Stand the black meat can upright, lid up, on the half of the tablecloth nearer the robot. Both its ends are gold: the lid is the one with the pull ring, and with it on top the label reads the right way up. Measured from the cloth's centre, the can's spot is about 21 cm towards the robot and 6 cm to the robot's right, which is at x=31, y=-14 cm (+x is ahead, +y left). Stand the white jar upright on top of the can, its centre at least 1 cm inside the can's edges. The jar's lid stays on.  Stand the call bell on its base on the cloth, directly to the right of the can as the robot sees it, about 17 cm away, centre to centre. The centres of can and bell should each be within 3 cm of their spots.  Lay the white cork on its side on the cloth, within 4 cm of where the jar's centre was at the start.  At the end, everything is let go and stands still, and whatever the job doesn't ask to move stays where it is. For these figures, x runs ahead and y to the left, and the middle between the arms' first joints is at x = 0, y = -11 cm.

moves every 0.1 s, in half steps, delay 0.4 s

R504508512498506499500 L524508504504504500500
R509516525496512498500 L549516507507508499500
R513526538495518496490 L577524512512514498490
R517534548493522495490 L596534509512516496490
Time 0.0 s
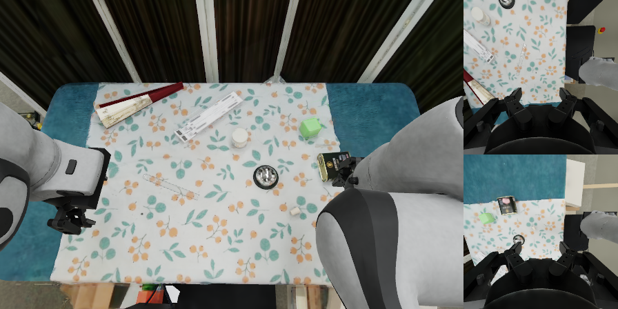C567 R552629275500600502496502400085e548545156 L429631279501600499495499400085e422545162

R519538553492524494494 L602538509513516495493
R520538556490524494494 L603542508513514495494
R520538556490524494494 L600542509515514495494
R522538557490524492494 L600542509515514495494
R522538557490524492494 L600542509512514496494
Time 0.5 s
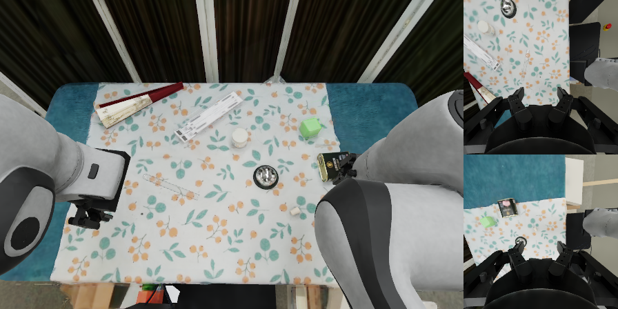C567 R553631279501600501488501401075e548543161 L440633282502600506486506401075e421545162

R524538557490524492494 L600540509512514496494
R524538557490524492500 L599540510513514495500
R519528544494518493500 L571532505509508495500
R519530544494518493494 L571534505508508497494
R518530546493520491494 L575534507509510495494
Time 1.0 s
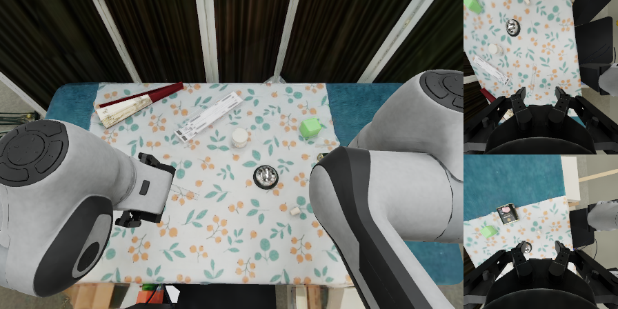C567 R556637287502600496474497403063e547539174 L458639284505599515475516404063e420544165

R521534550493522491500 L589538509510512496500
R521536554493524491494 L600542509511514494494
R522540557492524493494 L603544508510514496494
R524542557490524492500 L602544509510514496500
R519532544492518493500 L575534507506508496500
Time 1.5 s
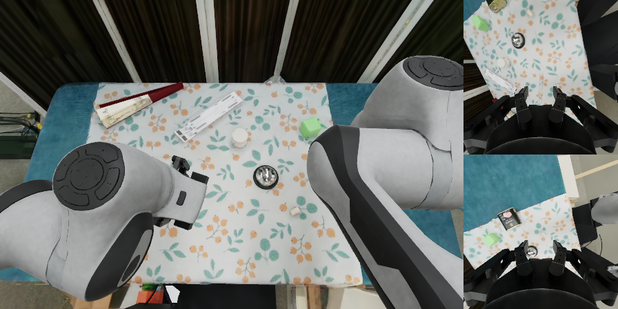C567 R558641293504600493463495407057e548538186 L472643287508597523467524409057e421541172

R518532546492518493494 L575532511508508497494
R518532546494518493494 L580530516510510496494
R520534551492522493500 L593532516512514496500
R521538554492522493494 L599538517512514498494
R522542557492524493494 L600540519512514498494
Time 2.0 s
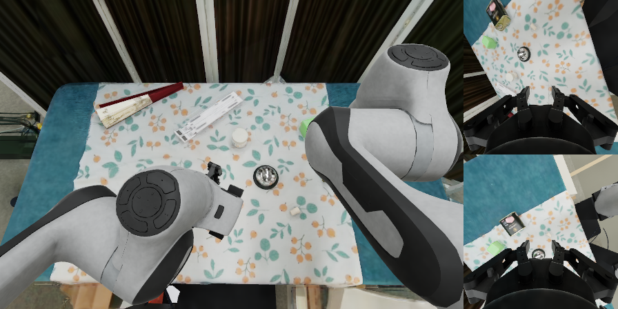C567 R561646301505599489452493412049e549538197 L487648288513595529460532414049e426539181

R522542557490524492500 L600540524512514498500
R517534542492518493500 L571532522508510497500
R517532542492518494494 L573532523508510497494
R517532542492518494494 L577532523508512497494
R520534545490522492500 L586534522510512496500
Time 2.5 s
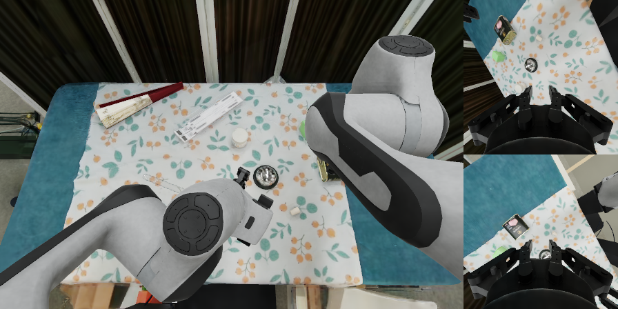C567 R564651308506599486441492419039e550539208 L504653289517591537452541422039e432538190

R518528535490516494500 L573528517507510494500
R518530535490518494494 L573528517503508493494
R514522523490512494494 L557520515501506492494
R519524527490516494500 L570524518505508493500
R521528532488518493500 L583528519507510494500
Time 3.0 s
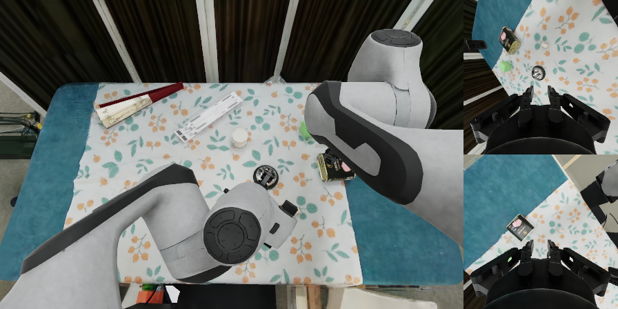C567 R566656315506598484433492426033e552542217 L517657292521588543445547430033e438539203

R523532538488522493494 L598534520509512495494
R526536543488524493494 L607538524509514495494
R526540547486524492500 L610542526510514496500
R521532534488518493500 L582536523506510496500
R520532536488518493494 L580538522508508497494
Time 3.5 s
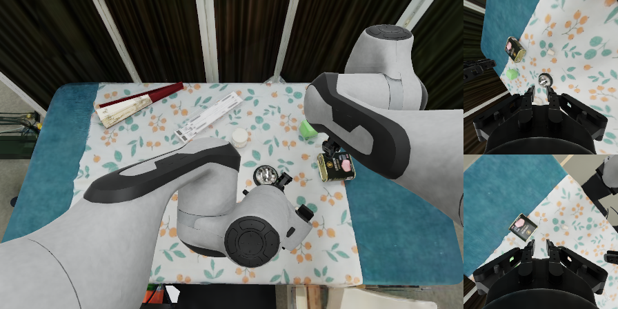C567 R567659321506598481427491432025e554545225 L528660294526585546441552438025e439541217

R520530536488518493494 L583538525510510496494
R522532541488522493500 L593538527512512496495
R522534546488522493494 L602542525512514496494
R522538548486524492494 L609544525514514497494
R521540550486524492500 L609546525515514495495
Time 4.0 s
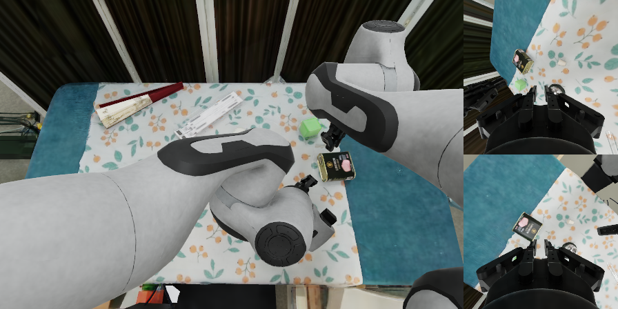C567 R570664327505597477420490441015e556550235 L543664296532581549437557447015e442548233

R515532537488518493500 L580538522510510496500
R512530535490518494494 L575538522509508495494
R509528532490516494494 L568534524510508497494
R509524530489516495500 L568530524510508497494
R508524527491516496500 L563528519510508497500
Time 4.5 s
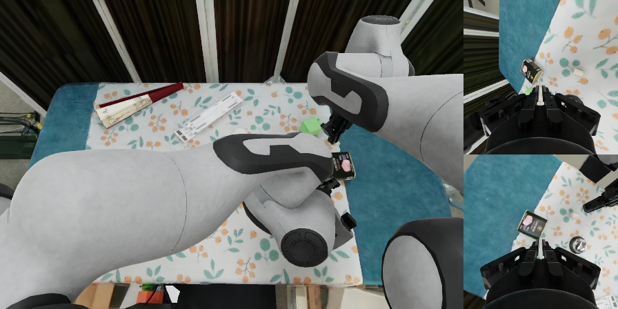C567 R574669335504596473413490452009e557556243 L560669298539576552434562459009e449556243

R507522525491514496500 L556526516510506497500
R504518517493512497500 L540522514507504499500
R501516513492510499490 L533520514505502498490
R499514513492510499497 L529516514505502498497
R499514513492510499500 L527516513507502499500
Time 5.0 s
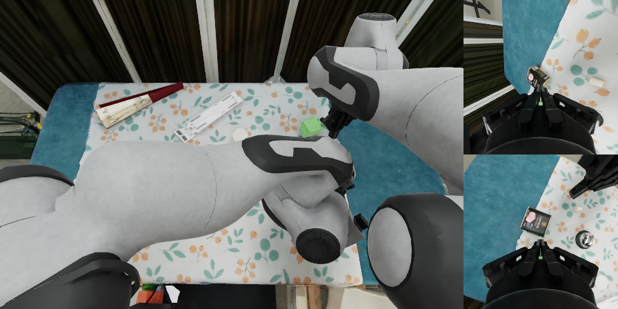C567 R576672339505595470409492459003e558562249 L570673300543573553432565466003e454563249

R499514513492510499500 L527516513507502499500
R500516511494510500500 L528516511507502499500
R498516510494510500499 L529516510
R497514507494508500499 L522516509
R496510505494506500499 L516514509
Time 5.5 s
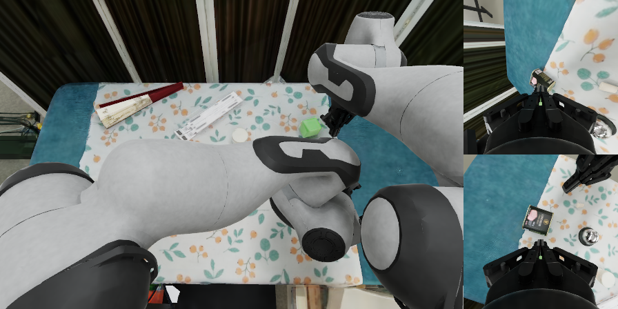C567 R577673342505595469408492462001e559565252 L575674301545572553432566469001e456567251

R495508502494506500499 L511512509
R496508500494506500499 L507510509
R496508500494506500499 L505510509
R496508500494506500499 L507508505
R496508500496504500499 L506506502
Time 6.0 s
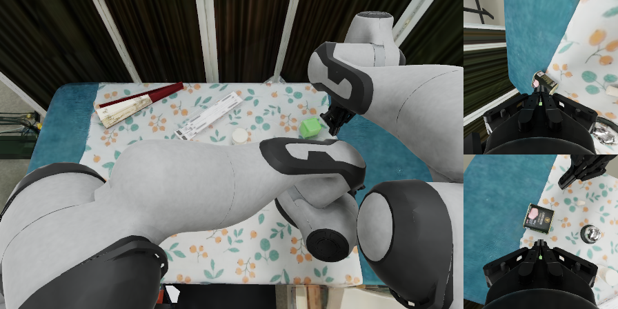C567 R577674343504595469407492464001e559567254 L578675301546571554432567470001e458569252

R497506501 L504504502
hold
hold
hold
hold
